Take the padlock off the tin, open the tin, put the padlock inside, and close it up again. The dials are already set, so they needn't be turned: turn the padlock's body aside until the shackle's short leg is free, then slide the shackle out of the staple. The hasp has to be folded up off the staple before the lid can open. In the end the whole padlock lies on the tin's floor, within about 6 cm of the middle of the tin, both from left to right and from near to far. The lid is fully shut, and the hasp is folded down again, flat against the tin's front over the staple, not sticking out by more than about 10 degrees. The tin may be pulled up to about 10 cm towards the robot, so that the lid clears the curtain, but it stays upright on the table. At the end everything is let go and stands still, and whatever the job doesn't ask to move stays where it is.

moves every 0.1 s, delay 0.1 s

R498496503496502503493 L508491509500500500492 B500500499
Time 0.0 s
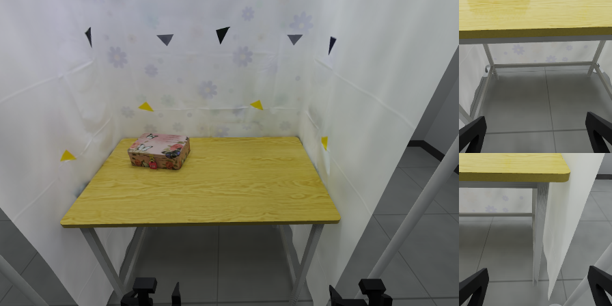C534 R579660327503537593600497498089e572648168 L455657327500535594600500500089e462648168 E500533

R493491506492504506492 L518484517500500500492
R491487508491505507495 L522478522501500500495
R491480511493505508492 L522476523502501499491e501510526
R492484510492505508492e489509527 L519479522500500500491e498509527
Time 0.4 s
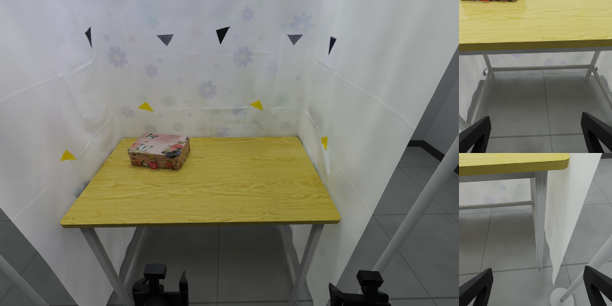C534 R578659327505549587600503492080e567650173 L461651333500535594600500500079e463651175 E500533

R492486510492504507495e493508527 L519481520500500501495
R492485510492503506492 L520478521501500501492
R492484510492504507492 L521478522501500500491
R489484510492505508495e569506530 L521480521500501499495e503507529
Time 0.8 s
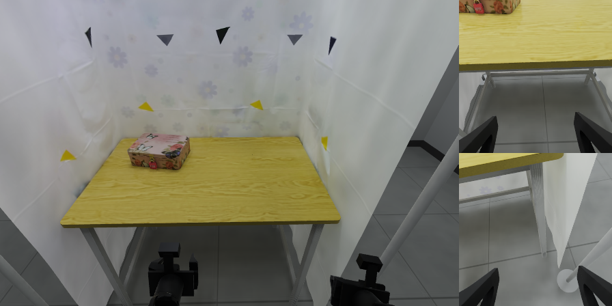C534 R577656330507560580598511483067e564653182 L468643340499535594600501501065e465654185 E500533

R493485509490504506492e588505536 L520479522501500499491e500506531
R496486508488504505492e582503542 L518482520501500500491
R494485509488504506495e563502545 L515485517500501501495
R491485508489502506500e542502541 L512489513
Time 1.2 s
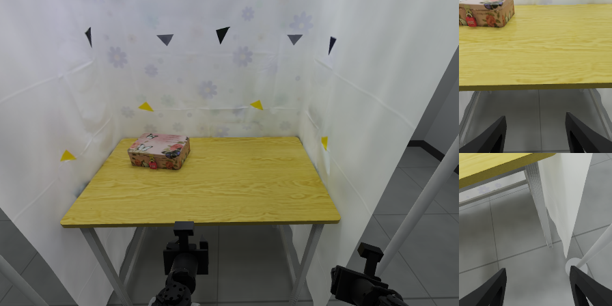C534 R576653332507566574595518475056e577655190 L475635348500533594600500501053e467656196 E500533

R492485509491503507492e514493531 L507495507
R494487508492502504492e500482519 L503500502e489480496
R493487507496502504495 L501502498e484471489
R493489503494501503500 L501500497
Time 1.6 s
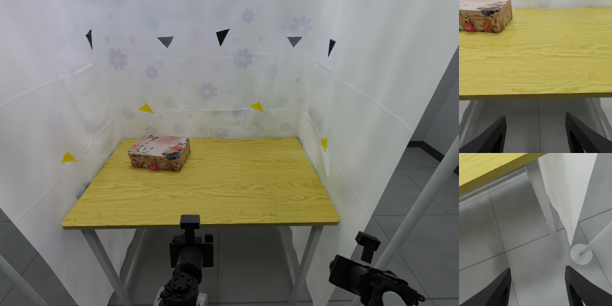C533 R574648336506574567592522468048e582651201 L478632354500533594600499500053e466652202 E500533

R493489503496501504500 L499499498
R494489503494501502500 L500498498
R494491502495500501500 L501499498
R494490502495501502492 L500502499e490466492
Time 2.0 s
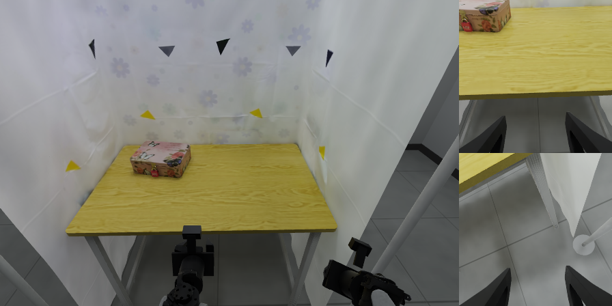C533 R570658339504578562591524465048e574653204 L475642356501534594600500499053e459653202 E500533

R495487504494501503492 L500503499e489466492
R492485505494502504495 L500502499
R493486506496502504500 L498501499
R494487504495501503500 L500503499
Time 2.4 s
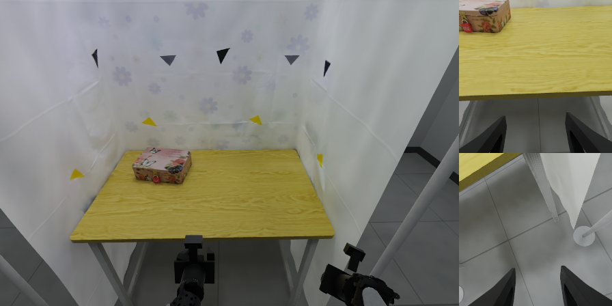C533 R571667334503582557588525460040e572654199 L477652350501534594600501499053e459653194 E500533

R493488504494501503500 L500503499
R496489503496501502500 L501503499
R497490503 L500502499
R495491502 L500503500
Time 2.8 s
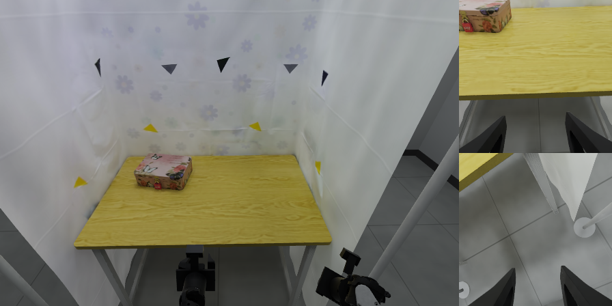C533 R573676339501585552587525457040e572656205 L479662354499534594600501501053e463655196 E500533

R496495502 L500505500
R496497502 L500506500
R498498502 L500505500
R499498501 L500502500
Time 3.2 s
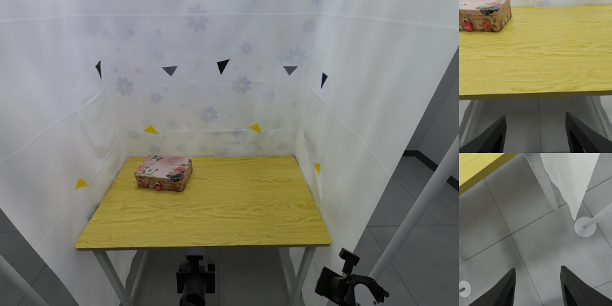C534 R571676338501585552587525458040e569655204 L477665352499534594600501501053e461654194 E500533

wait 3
B503504500
B506507501
B510511501
B512514501
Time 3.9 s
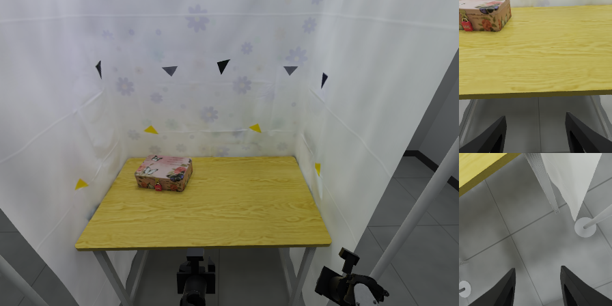C534 R570676339501585552587525458040e569655205 L476665353499534594600501501053e460654194 E500533

B513515502
B513515502
B513515502
B513515502
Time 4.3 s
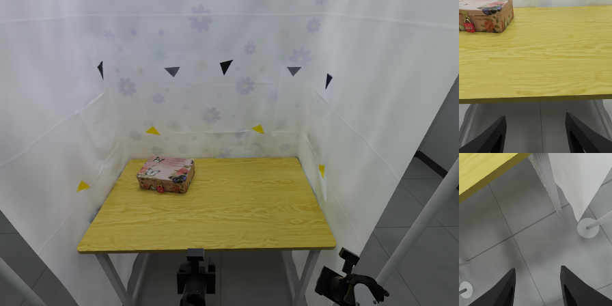C534 R572677335501585552587525458040e570657201 L478666349499534594600501501053e461655191 E500533

B513515502
B514515502
B514515502
B514515502
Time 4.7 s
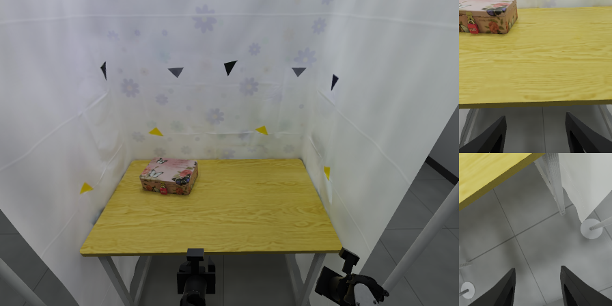C534 R570678337501585552586525457040e567658203 L476668352500534594600501499053e458657194 E500533

B513515502
B513516502
B513516502
B513516502
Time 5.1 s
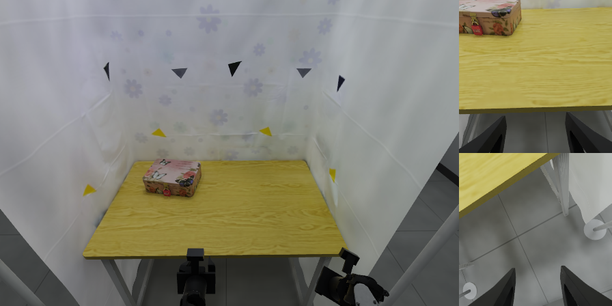C533 R569675340501585552587525457040e568654206 L475664354500534594600501500053e459653196 E500533

B514515502
B514515502
B514515502
B513515502
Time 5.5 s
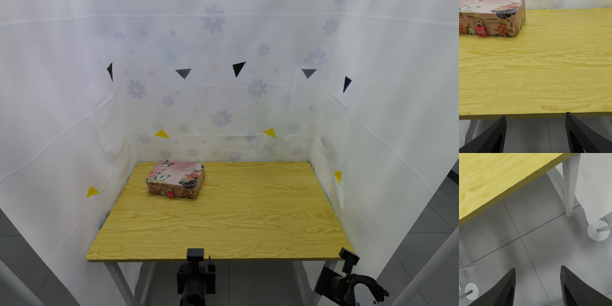C534 R569677340501585552587525457040e566656206 L475666355500534594600501500053e457655197 E500533

B513515502
B513515502
B513515502
B513515502
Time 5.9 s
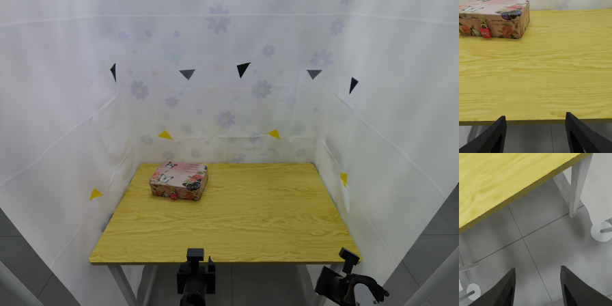C533 R571675339501585552587525458040e569655206 L477664354499534594600501500053e460653195 E500533

B514515502
B514515502
B514516502
B513516502
